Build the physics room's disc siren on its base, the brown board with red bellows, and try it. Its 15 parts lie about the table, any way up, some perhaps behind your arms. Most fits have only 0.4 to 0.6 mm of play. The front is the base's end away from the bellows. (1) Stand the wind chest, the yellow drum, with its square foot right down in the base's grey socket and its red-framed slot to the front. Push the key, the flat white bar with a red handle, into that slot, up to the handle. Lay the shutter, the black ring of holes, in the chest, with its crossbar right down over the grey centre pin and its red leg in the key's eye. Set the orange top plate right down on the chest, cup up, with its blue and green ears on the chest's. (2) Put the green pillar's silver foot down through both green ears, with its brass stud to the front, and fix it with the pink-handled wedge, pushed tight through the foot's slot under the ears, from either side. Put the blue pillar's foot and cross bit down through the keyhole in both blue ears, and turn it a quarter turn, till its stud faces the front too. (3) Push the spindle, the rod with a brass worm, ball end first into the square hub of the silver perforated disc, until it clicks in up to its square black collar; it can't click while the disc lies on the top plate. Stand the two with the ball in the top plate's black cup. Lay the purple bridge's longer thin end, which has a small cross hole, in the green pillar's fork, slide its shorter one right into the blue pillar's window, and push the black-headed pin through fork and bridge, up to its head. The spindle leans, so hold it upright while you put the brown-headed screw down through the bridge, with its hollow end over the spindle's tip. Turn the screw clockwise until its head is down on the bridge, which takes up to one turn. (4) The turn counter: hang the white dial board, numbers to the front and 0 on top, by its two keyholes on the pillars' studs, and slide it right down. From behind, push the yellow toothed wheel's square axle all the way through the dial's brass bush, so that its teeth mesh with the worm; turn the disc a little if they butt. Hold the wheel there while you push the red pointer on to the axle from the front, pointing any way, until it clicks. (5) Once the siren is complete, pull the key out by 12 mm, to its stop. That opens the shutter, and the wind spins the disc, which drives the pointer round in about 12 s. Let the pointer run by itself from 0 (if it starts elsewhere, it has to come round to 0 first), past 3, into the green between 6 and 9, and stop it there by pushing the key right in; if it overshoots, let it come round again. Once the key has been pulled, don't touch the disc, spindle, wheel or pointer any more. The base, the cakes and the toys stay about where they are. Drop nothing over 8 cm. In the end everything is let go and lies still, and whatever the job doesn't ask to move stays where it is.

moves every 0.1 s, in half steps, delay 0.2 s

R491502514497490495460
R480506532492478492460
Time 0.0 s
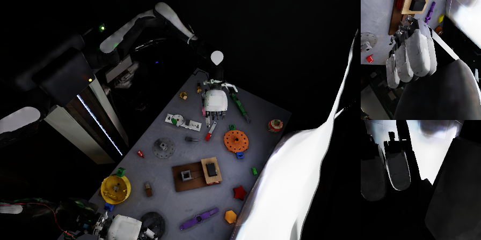C561 R467697248527596502411524539094 L534692366465594502509505400094

R468512540486470491461
R466512548486466489478
R466510550486464489489
R466510550487466487500
R468510552489466487500
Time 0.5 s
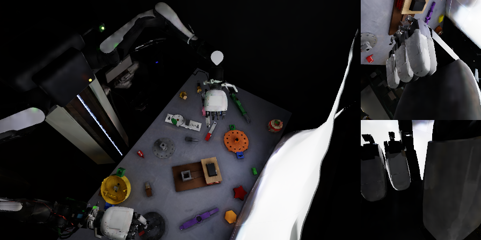C561 R461698257534594499407534515052 L534692366465594502509505400094

R467512556491464488500
R469512556491464488500
R467514554489466487500
R469514552491466486500
R467514554492466488500
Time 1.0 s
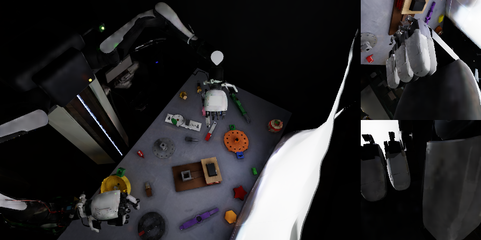C561 R453700270546589500413545479052 L534692366465594502509505400094

R468514552491466488500
R468512552491466488500
R468514552492466488500
R468514550491466488500
R468514550491466488500
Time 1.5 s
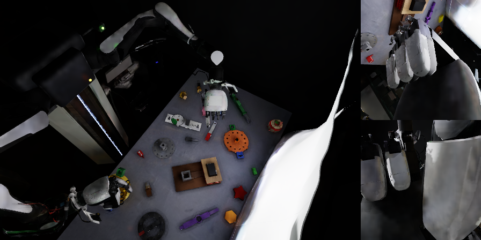C561 R446702281554584506428550452052 L534692366465594502509505400094

R466514550490466490500
R468512548490468490500
R472512543492472490500
R481510530495480495500
R482510525495484497500
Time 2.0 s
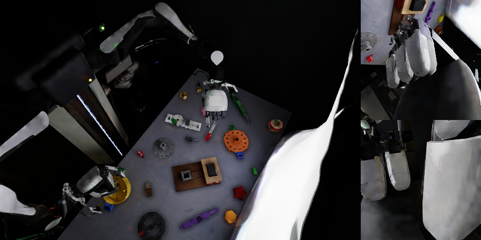C561 R438705293560579515452551428052 L534692366465594502509505400094

R485506521493484494500
R487506522497486495500
R490506518497490497500
R493504515497492497500
R493502515498492498500
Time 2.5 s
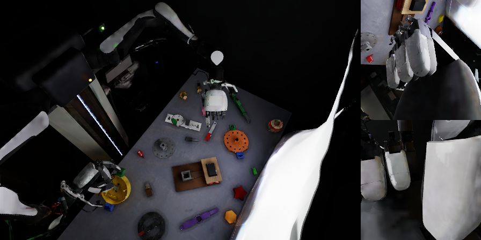C561 R435706297561577518462548421052 L534692366465594502509505400094

R493502515499490496500
R492504517497490495500
R493504513498492498500
R496502507
R499502504
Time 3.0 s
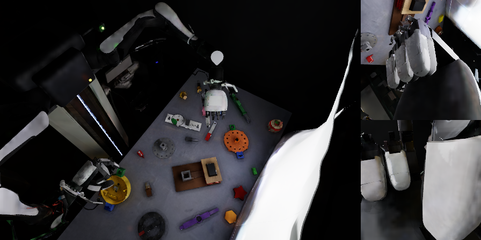C561 R433706300562576521469548418052 L534692366465594502509505400094

hold
hold
hold
hold
hold
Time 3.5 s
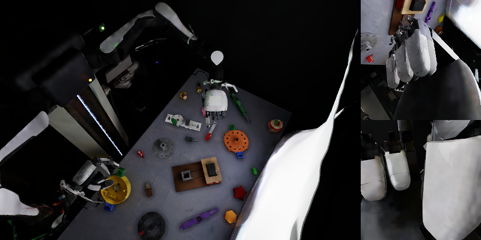C561 R433707301562576522470548418052 L534692366465594502509505400094

hold
R511514505
R521528509
R524532510
R521528509
R515520506
R511516505
R505510503
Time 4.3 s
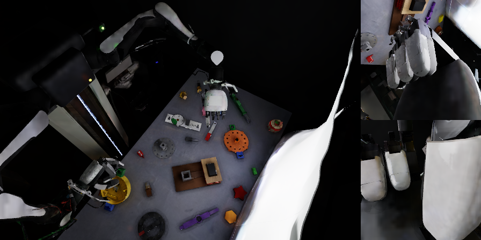C561 R438713302562576522470548418052 L534692366465594502509505400094

R502504500
R500500500500502500460
R500500498500502500460
R500500500500500502462
R500500500500500502471
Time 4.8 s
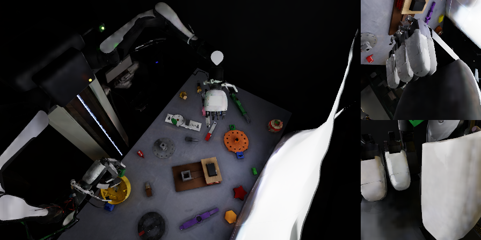C561 R439713303562575521470548418032 L534692366465594502509505400094

R500502500500500502471
R500502498498500500471
R500488498
R498474500
R500460500
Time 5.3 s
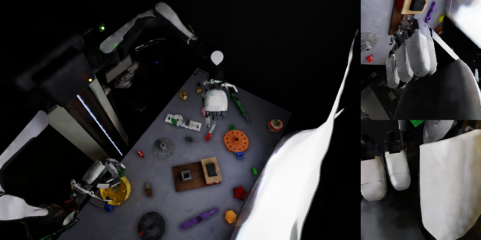C561 R438713303562576521469547417032 L534692366465594502509505400094

R502450500
R504462501
R504478501
R502492500
R502494500
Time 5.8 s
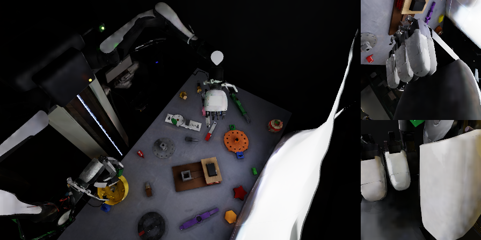C561 R438707302561577520468546417032 L534692366465594502509505400094

R502494500
R502494500
R502496500
hold
hold
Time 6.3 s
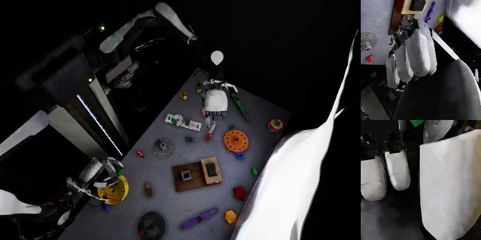C561 R438707302561576520469547417032 L534692366465594502509505400094

hold
R517498506498496502490
R535496510494492501490
R558490513488488499490
R572490517485484501490
R567490513486486497490
R571492512487488495490
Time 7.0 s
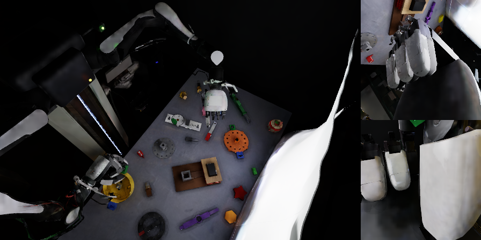C561 R446706306556579523476542413032 L534692366465594502509505400094

R572498517486486499490
R581494521486486497490
R585492524486486497490
R584494526484486496490
R584496528486484497490
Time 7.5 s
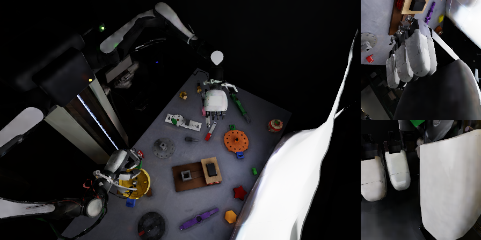C561 R464704311553583520490530405032 L534692366465594502509505400094

R584496528486484497490
R586498528486484497490
R585498530488484497490
R585500532488484497490
R583504531486484499490
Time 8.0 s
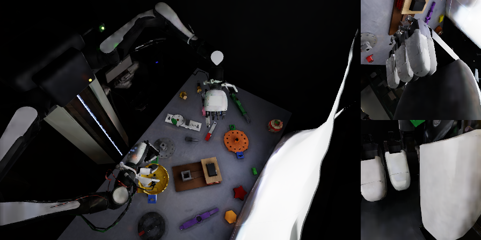C561 R480704315550585517502518402032 L534692366465594502509505400094

R583506531486484499490
R579506531488486497490
R569508528490488498490
R558508524492490500490
R545506519494492501490
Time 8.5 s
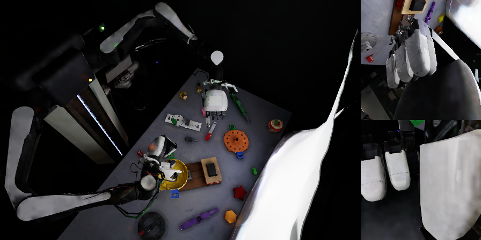C561 R498707321549587512515506401032 L534692366465594502509505400094

R538506515496496499490
R530506513496496499490
R526508510
R522506509496498499490
R519502508
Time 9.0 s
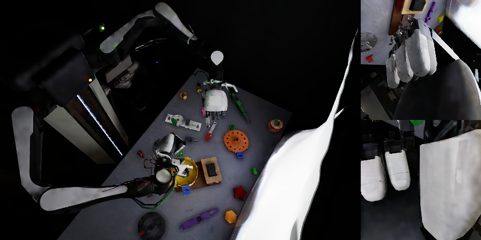C561 R504709323548587511519502402032 L534692366465594502509505400094

R511506507
R507510506
R503514503
R503512503
R503504503
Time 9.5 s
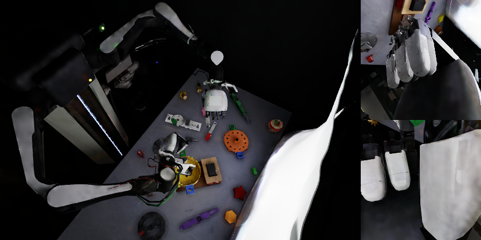C561 R505711323548587510521500402032 L534692366465594502509505400094

R505500503
R503500503
R503500503
R503500503
hold
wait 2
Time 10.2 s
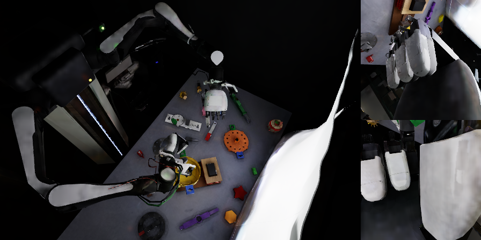C561 R506711324548587510520501402032 L534692366465594502509505400094

hold
hold
R503500497
R505500495
R505500497
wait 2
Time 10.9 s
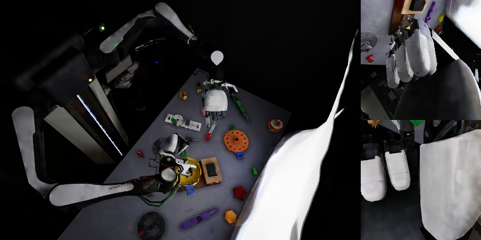C561 R507711323548587510519500402032 L534692366465594502509505400094

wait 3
R500500500500500498490
R500504502
R498506502
R498508500
R500508500
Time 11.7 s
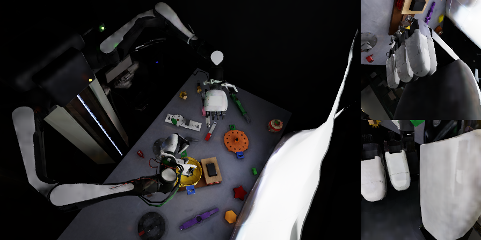C561 R507712323549587510520501402032 L534692366465594502509505400094

R500508500
R500510500
R500508500
R500508500
R500510502
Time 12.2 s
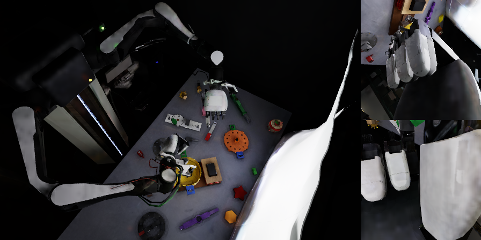C561 R507713323549587510520501402032 L534692366465594502509505400094

R500508502
R500504502
hold
hold
R500506502
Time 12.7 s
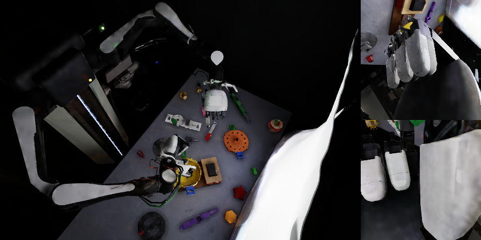C561 R507714323549587510520501402032 L534692366465594502509505400094

R502510502
R500516502
R500516502
R500514502
R500512502
R500510502
R500510502
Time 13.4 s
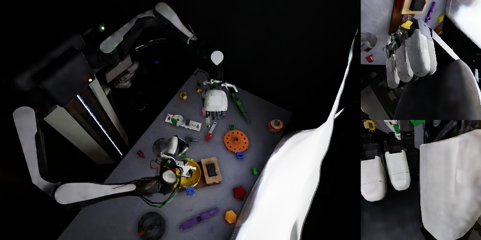C561 R507718323549587510520500402032 L534692366465594502509505400094

R500510502
R500508502
R500506502
R500504502
R502504502
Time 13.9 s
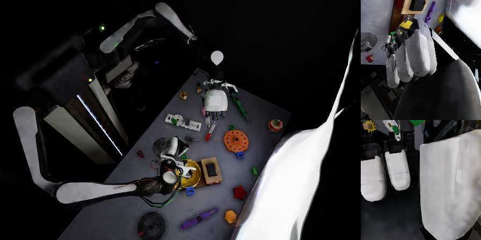C561 R507719323549587511520501402032 L534692366465594502509505400094

R502504502
R502504502
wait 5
R500502502500500498521
R500500502500500500521
R500500500500500500518
R497498497500500502511
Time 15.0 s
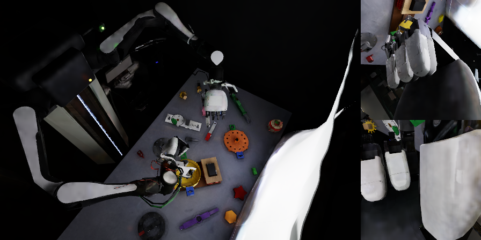C561 R508720324550586510519500402036 L534692366465594502509505400094

R495498493500500502508
R497496495500500500507
R499498496500500500506
R500498498500500500506
R490482498500500500505 L509512488503492495460
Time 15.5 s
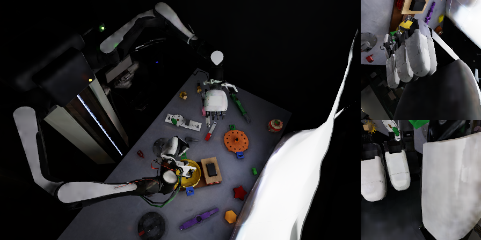C561 R507720324550586511520501402042 L534692366465594502509505400094

R481464496500500500505 L520526474505484487460
R476446478502504500505 L522538468508480483460
R476440464504510501505 L516542467508480483472
R477446456504512501505 L513538470507482485483
R482450446506514501505 L510536476507482487493
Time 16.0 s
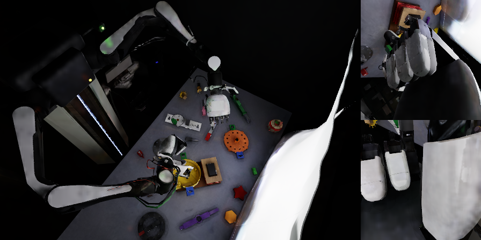C561 R503711321548587510517502402042 L539698362475597502523507403046

R483450441506516501505 L509534479507482485500
R486448437506520501505 L508536483507482485500
R490466455504514499505 L501524486504490491500
R490466455504514499505 L499524487504488493500
R487460450505516503505 L505524489505484489500
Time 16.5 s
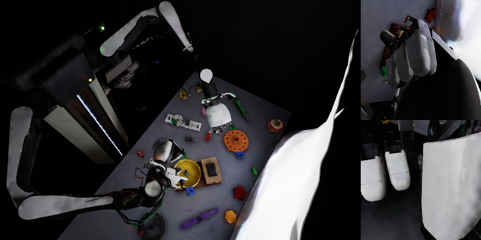C561 R500700309549587509504507400042 L542705359486599504538509408040

R485448441508518502505 L505530487507480487500
R492464455504512499505 L499522487504488491500
R490466453504514501505 L497520485504488493500
R486460452505516503505 L502520484507484489500
R485448441506518501505 L503524480507480487500
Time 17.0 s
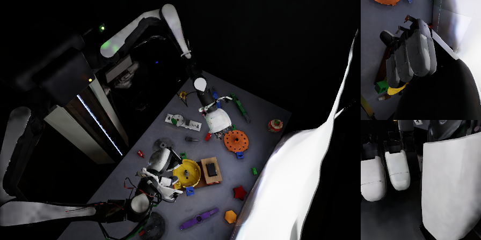C561 R497692299547588507493511401042 L544709357495600506550508414040

R490466455504514499505 L490522479500484498500
R490466455504514499505 L491522477503488495500
R487460450505516503505 L496524481507486489500
R487448442506518501505 L497528477509482488500
R491464457504512499505 L491524477506490493500
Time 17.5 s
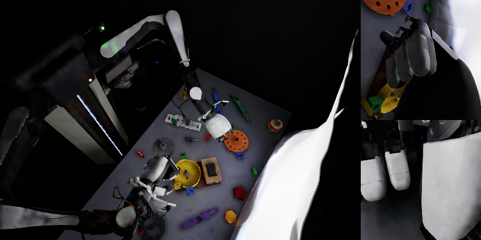C561 R494682289546589505480516403042 L547713355504599511564506423040

R490468453504514499505 L485526478505488495500
R487462448506516501505 L487528487509484490500
R489450442506518501505 L489532487509482488500
R493466457504514501505 L487526485506490493500
R494472462504512499505 L482526488508488492500
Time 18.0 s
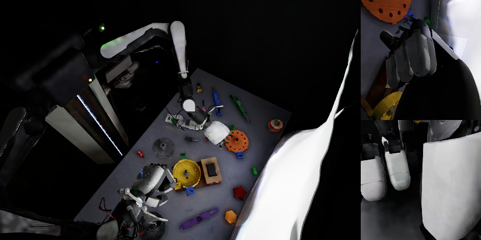C561 R491672278545589504468520407042 L545718353511598518574504433040

R492474465504512501505 L481526496511484488500
R494470466504510501505 L479530495511484488500
R497482477502506498505 L480524489506492493500
R498494489500502498505 L478520491506492493500
R498500498500502500505 L478518499508490492500
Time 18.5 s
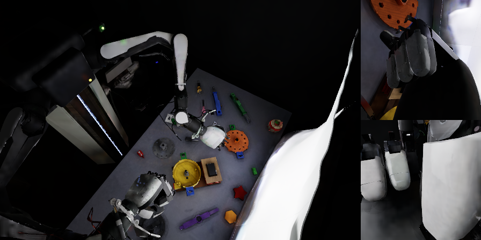C561 R490665270545589503461523411042 L543723352516595526582502442040

R498500498500500500505 L477518501508488492500
R500500500500500500505 L478518497506492493500
R500500500500500500505 L483514494503494495500
R500500500500500500505 L484512496505496495500
R500500500500500500505 L486508499505496495500
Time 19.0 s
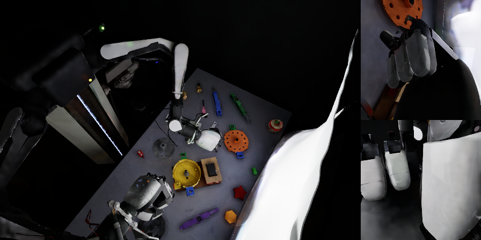C561 R490665270545589503460523411042 L539726353520592533586499450040

R500500500500500500505 L484510500503494495500
R500500500500500500505 L484508500503494497500
R500500500500500500505 L490506500
R500500500500500500505 L495504497
R500500500500500500505
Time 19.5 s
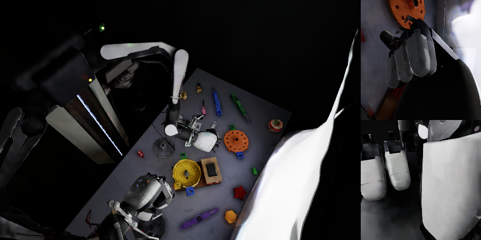C561 R490665270545589503460523411042 L536727353522591535588497453040

R500500500500500500505
R500500500500500500505
R500500500500500500505 L504514509506500499500
R500500500500500500505 L508524518510498500500
R500500500500500500505 L508532520508500502500
R500500500500500500505 L507532516
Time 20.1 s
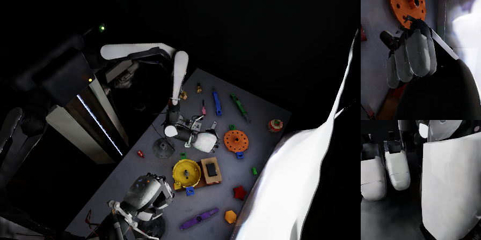C561 R490665270545589503460523411042 L537729354522590538589498454040

R500500500500500500505 L506528512
R500500500500500500505 L505522507
R500500500500500500505 L502516502
R500500500500500500505 L500514500
R500500500500500500505 L500512500
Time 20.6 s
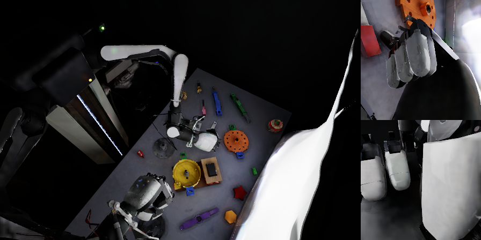C561 R490665270545589503460523411042 L538734357522589540589499454040

R500500500500500500505 L498512500
R500500500500500500505 L500512500500500502462
R500500500500500500505 L500512500500500502462
R500500500500500500505 L500510500500502502476
R500500500500500500505 L498504500500502502487
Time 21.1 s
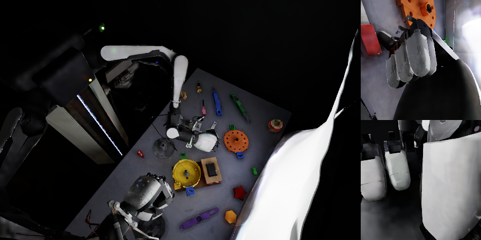C561 R490665270545589503460523411042 L539735357523589540589498454016

R500500500500500500505 L496504499500500502487
R500500500500500500505 L498504500500500502487
R500500500500500500505 L498490500
R500500500500500500505 L496478499
R500500500500500500505 L500462500
R500500500500500500505 L504450499
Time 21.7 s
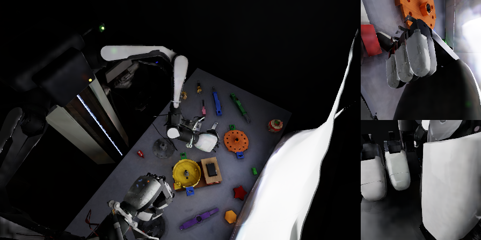C561 R490665270545589503460523411042 L537734357520589540588501453016

R500500500500500500505 L510458502
R500500500500500500505 L511474505
R500500500500500500505 L509486504
R500500500500500500505 L507488504
R500500500500500500505 L508488502
